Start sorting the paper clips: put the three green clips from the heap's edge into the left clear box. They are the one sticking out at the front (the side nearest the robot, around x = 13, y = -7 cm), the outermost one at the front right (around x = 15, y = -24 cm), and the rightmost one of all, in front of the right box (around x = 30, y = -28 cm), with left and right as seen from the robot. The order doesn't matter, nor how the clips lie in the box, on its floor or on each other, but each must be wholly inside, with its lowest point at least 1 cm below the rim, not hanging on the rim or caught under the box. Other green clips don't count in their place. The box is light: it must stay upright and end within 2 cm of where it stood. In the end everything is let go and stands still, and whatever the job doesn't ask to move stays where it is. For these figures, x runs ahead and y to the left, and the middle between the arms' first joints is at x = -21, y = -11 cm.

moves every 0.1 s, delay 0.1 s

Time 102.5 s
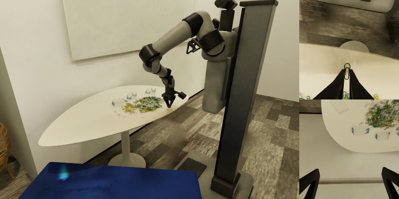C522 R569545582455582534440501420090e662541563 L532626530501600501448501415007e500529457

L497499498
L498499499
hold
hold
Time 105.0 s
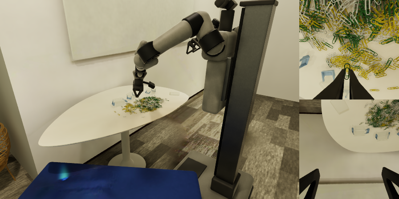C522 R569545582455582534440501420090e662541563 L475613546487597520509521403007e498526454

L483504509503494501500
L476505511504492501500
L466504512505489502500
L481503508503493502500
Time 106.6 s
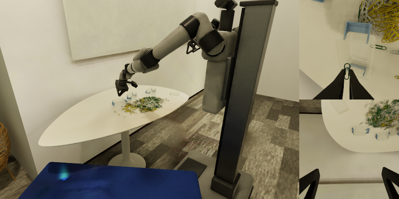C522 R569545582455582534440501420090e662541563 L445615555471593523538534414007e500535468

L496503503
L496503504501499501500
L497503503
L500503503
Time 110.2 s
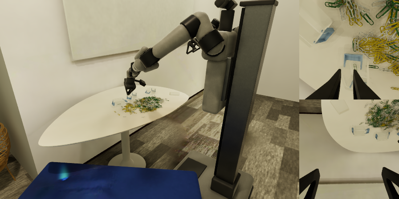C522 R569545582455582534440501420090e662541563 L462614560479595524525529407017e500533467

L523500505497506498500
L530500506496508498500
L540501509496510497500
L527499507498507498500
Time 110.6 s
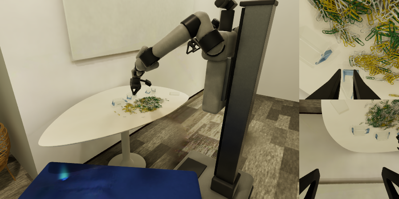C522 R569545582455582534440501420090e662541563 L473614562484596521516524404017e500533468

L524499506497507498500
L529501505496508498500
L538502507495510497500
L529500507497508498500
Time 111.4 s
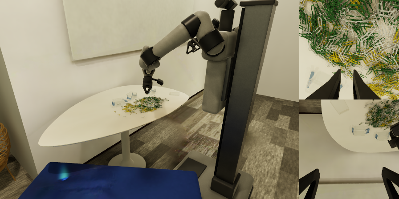C522 R569545582455582534440501420090e662541563 L496615567494599516496515401017e501533473

L525499506497507499500
L529500505495508499500
L538502507495511499500
L526500506497508499500
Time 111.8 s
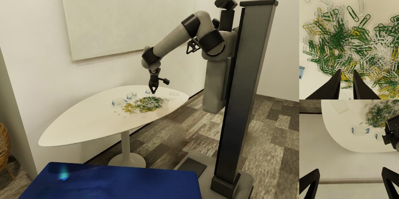C522 R569545582455582534440501420090e662541563 L508615570498599512485511402017e503534478

L522501505496507500500
L526503504495508500500
L532503506495509500500
L531507507496509500500
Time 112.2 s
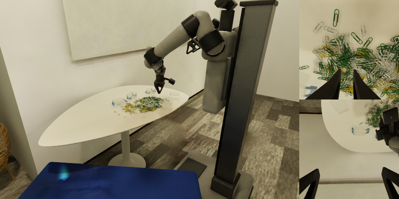C522 R569545582455582534440501420090e662541563 L519616573499600507475507403017e505535483

L523512505496508500500
L519513502496506500500
L514510499497504500500
L511510499498504500500
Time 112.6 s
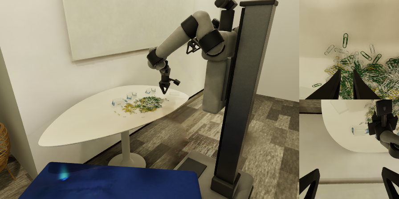C522 R569545582455582534440501420090e662541563 L528619575500600504466503406017e508537489

L506511499498503500500
L506512498498502500500
L506510498
L506508499499502499500
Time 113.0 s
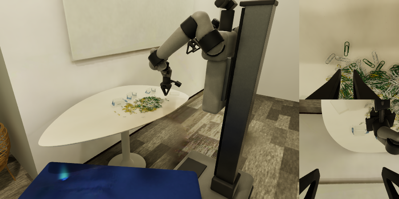C522 R569545582455582534440501420090e662541563 L530622576499600502463501407017e510538491

L504508499
L503507500499501500500
L504506500
L505506499499502500500
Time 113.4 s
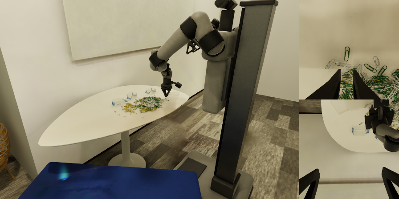C522 R569545582455582534440501420090e662541563 L531624576499600501462501408017e511540492

L504506498
L502504498
L501502499
L501502499
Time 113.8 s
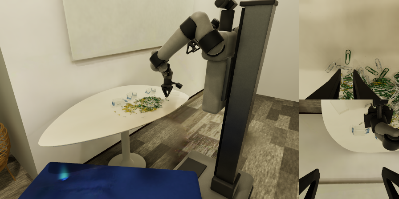C522 R569545582455582534440501420090e662541563 L532625576499600500460500408017e512540493

L501502499
L501502498
L501502499
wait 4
L502506499500501499500
L502510499500502499500
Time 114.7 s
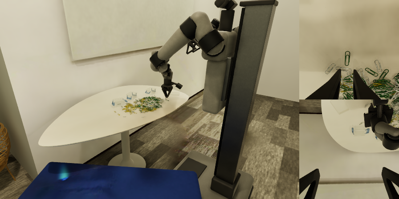C522 R569545582455582534440501420090e662541563 L532626575500600500460500408017e512540493

L502509499
L502507500
L502506501
L501507500
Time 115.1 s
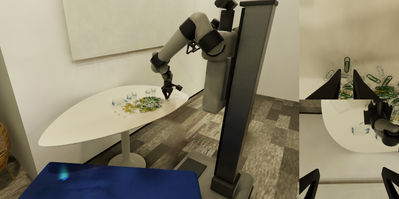C522 R569545582455582534440501420090e662541563 L532629575500600500458500409017e513542494

L500506499
L501504500500501500500
L501504500
L501505501
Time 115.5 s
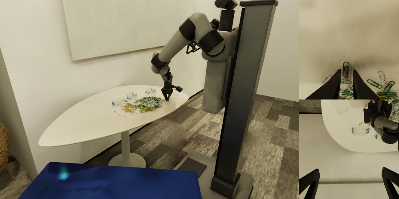C522 R569545582455582534440501420090e662541563 L532632575500600500458500409017e514543494

L500504500
L500502500
hold
hold
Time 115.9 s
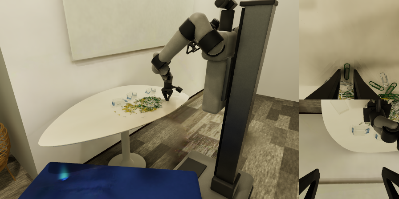C522 R569545582455582534440501420090e662541563 L533632575500600500457500410018e514543494

hold
L500502499
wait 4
L500502499
hold
L500502499
hold
hold
hold
L500501499500500500491
L500501499500500500491
L500501499500499500495
L499500499
hold
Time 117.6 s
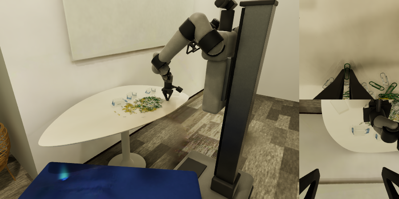C522 R569545582455582534440501420090e662541563 L533632575500600500457500410007e514543494

hold
L498494500
L499490500
L499482499
L496475499
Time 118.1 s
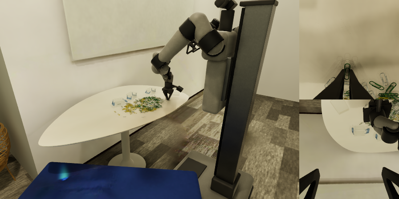C522 R569545582455582534440501420090e662541563 L534630575501600501457501410007e513543494

L495482499
L495493499
L496499499
L496499499
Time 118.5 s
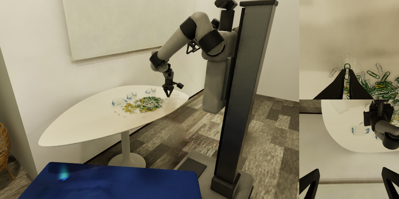C522 R569545582455582534440501420090e662541563 L534625575501600501456501410007e512540493

L497499499
L497499499
L497499500
L497499500
L498499500
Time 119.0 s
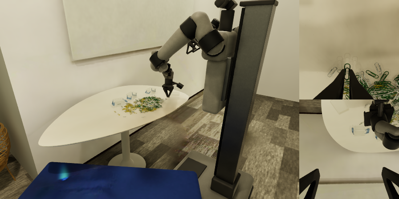C522 R569545582455582534440501420090e662541563 L534625575500600500457500410007e511540492

hold
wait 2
L487486497502496500500
L474473494504492500500
L462474493505489501500
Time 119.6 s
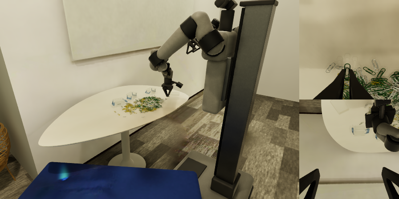C522 R569545582455582534440501420090e662541563 L531622574501600502461502408007e510538490

L462483491504489502500
L469489491504490501500
L470494493505491500500
L467497494506490501500
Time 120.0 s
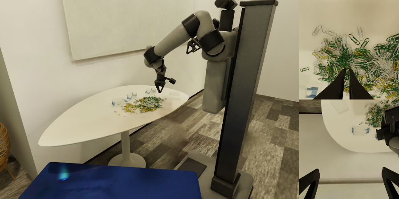C522 R569545582455582534440501420090e662541563 L517615571498600507475506403007e504533482

L464500492505489501500
L479500495504494501500
L479500496504494501500
L475501495505492501500
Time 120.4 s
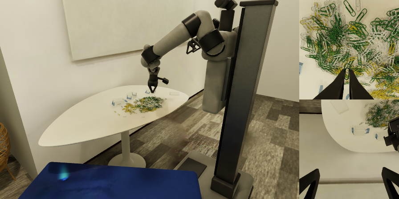C522 R569545582455582534440501420090e662541563 L504614568495599512487511401007e502532476

L466501493505489501500
L475502494503492501500
L478504493503493501500
L474504494505492501500
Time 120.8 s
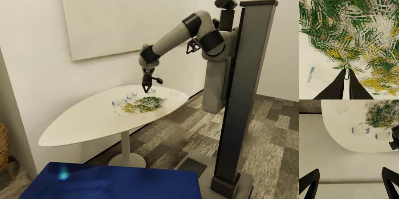C522 R569545582455582534440501420090e662541563 L492613566491598516499516401007e500531472

L466503492505490501500
L475504492503492501500
L478504493503493501500
L474503494504492502500
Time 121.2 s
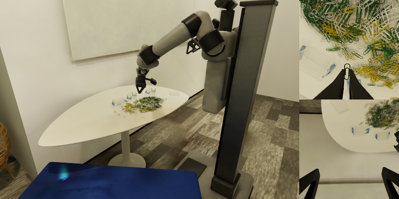C522 R569545582455582534440501420090e662541563 L480613563487597519510521403007e500531469

L466502493505489502500
L475504492503492502500
L478505493503493502500
L474504494504492502500
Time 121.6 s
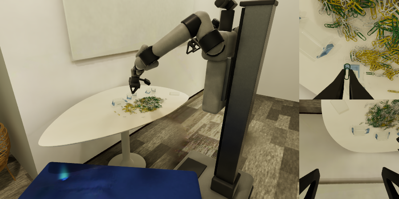C522 R569545582455582534440501420090e662541563 L468613561481596522522526406007e499532467

L466504492504490503500
L476503494503493502500
L478505495502494502500
L473505495503492503500
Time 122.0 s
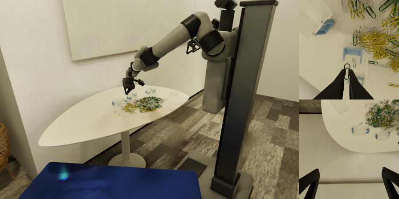C522 R569545582455582534440501420090e662541563 L457613558476594523532530410007e499533467

L471505494503491504500
L481512496502496502500
L490518500
L494519500501501500500
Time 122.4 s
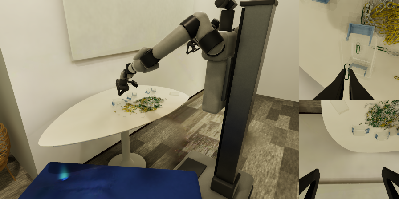C522 R569545582455582534440501420090e662541563 L445615555470592523540534415007e500534469

L498514502
L502512504
L504511505
L504512503
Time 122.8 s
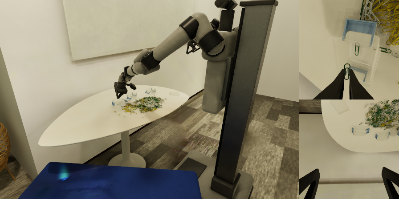C522 R569545582455582534440501420090e662541563 L443619555469592523540535415007e501537471

L504511502
L503509503
L504509504
L504508504
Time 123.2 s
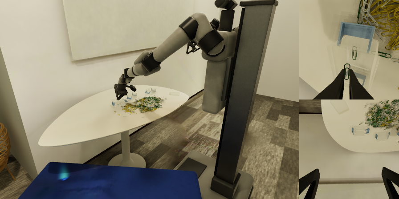C522 R569545582455582534440501420090e662541563 L443622555469592523540534415007e501538473

L504509503
L503507503
L504506502
L504504503
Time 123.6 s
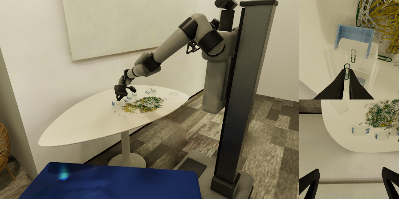C522 R569545582455582534440501420090e662541563 L443624555470592523540534415007e502539473

L504503503
L503503503
L503503503
L503502502
L501501501
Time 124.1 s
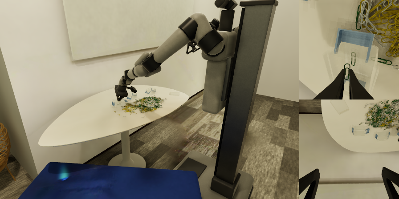C522 R569545582455582534440501420090e662541563 L444624555470592524539535415007e502540474

hold
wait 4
L500500500500499500510
L500500500500499500510
L500500500500500500507
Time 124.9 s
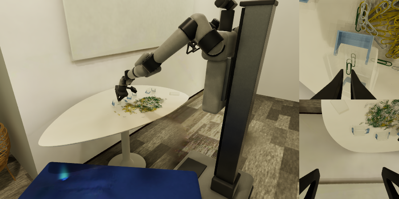C522 R569545582455582534440501420090e662541563 L444625556470592524539535415013e502540474

hold
hold
hold
L500496500
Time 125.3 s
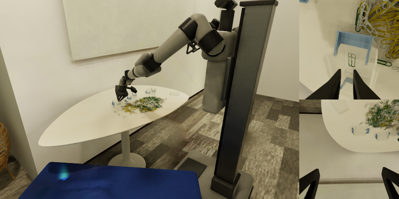C522 R569545582455582534440501420090e662541563 L444625556470592524539535415017e502540474

L501492500
L500486499
L498484497
L499477499
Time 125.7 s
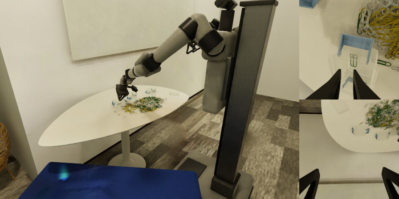C522 R569545582455582534440501420090e662541563 L445622556470592525539536415017e501539472

L503474502500499500500
L515480510501499500484
L523487515502499499484
L520495512501500499495
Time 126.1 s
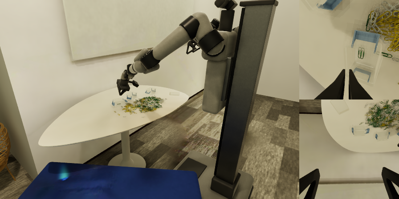C522 R569545582455582534440501420090e662541563 L449614559469591526539537416003e500536470

L521498512501500499500
L525501515501499499500
L532501520502500498500
L524501515
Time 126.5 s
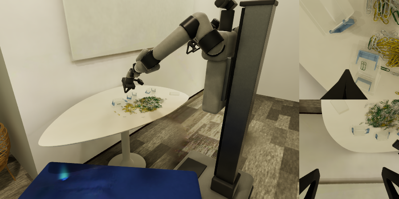C522 R569545582455582534440501420090e662541563 L457612565469591529540540417000e501536471

L524503513501500498500
L525504514501498498500
L533505519502500498500
L527502516
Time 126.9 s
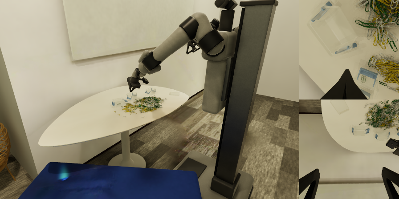C522 R569545582455582534440501420090e662541563 L467613572470590531541541419000e502539474

L524501515502500499500
L523502515
L532504520502500499500
L525502516
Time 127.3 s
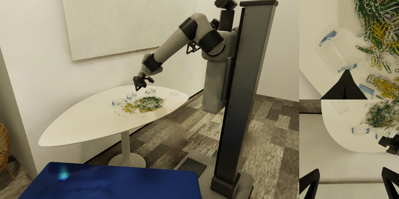C522 R569545582455582534440501420090e662541563 L477614578472590533542543420000e504541478

L521501514502500499500
L523501516502499500500
L533503521503500499500
L525502516
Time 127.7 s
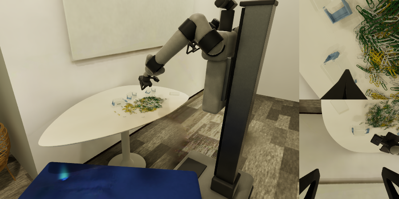C522 R569545582455582534440501420090e662541563 L487614585473589536543545422000e507544482

L520501514502500500500
L521502515502498500500
L532504520
L525502516502501499500
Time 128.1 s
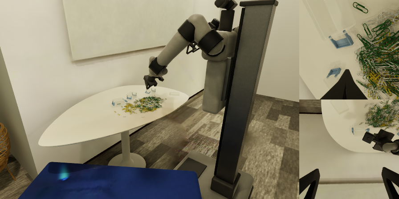C522 R569545582455582534440501420090e662541563 L496615592473588538544547423000e511547488

L518503513
L514508510502499500500
L517509511
L517506510
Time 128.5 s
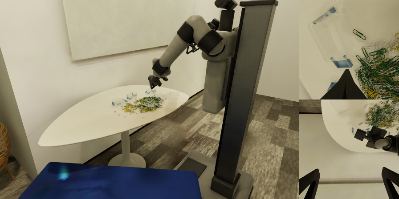C522 R569545582455582534440501420090e662541563 L504617597474588541545548425000e515549493

L510507507
L506509504501500500500
L505509502
L504507501
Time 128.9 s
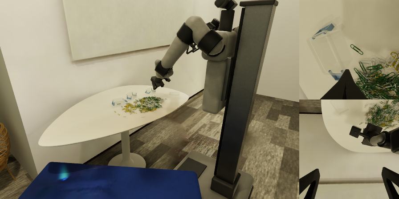C522 R569545582455582534440501420090e662541563 L508619600475587542545549425000e518551495

L504505503
L504504503
L504505502
L504504502
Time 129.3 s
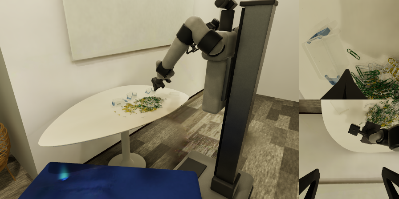C522 R569545582455582534440501420090e662541563 L509621600475587542545549426000e520552496

L504504502
L502503502
L501501501
hold
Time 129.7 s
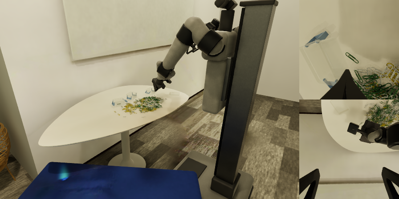C522 R569545582455582534440501420090e662541563 L510623601475587542545549425000e521553497

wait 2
L497508505501500501500
L495513508
L498512505
L500508506
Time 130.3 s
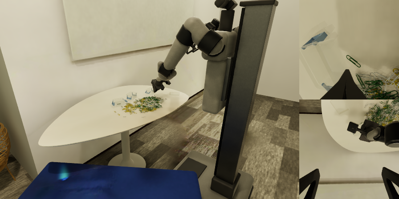C522 R569545582455582534440501420090e662541563 L509626602474587542545550426000e523554499

L499507507
L499507504
L501508502
L500506502
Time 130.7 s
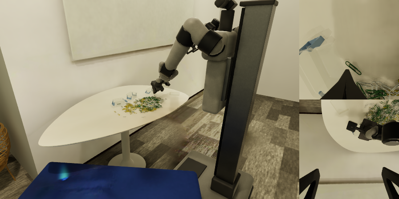C522 R569545582455582534440501420090e662541563 L508629604474587543545550426000e525554501

L501505502
L500505501
L501505501
L501505500
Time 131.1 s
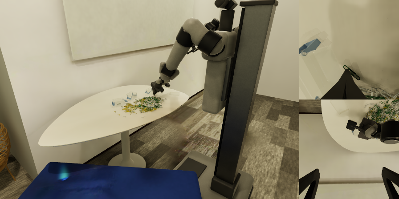C522 R569545582455582534440501420090e662541563 L508631605474587543545550426000e527554503

L501505501
L501504500
L501503499
L501503498
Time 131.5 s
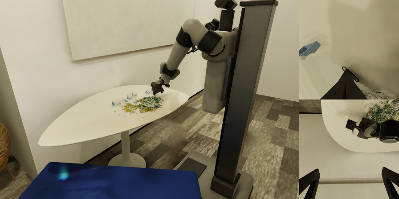C522 R569545582455582534440501420090e662541563 L508632605474586543544551426000e527554503

L501503498
L501503498
L501503499
L501502499
L501503498
L501502498
L500502499
hold
L500502498
L500502498
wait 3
L501501497500504500500
L504501495500509500500
L506501492499514500500
L507501491498516500500
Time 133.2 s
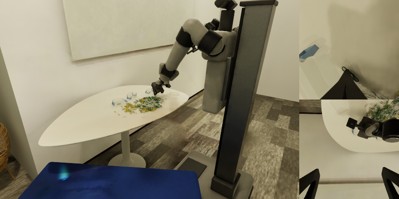C522 R569545582455582534440501420090e662541563 L510632605478585547538552423000e525555501

L506501490498517500500
L506501489498517500500
L506502489498516500500
L506502490498515500500
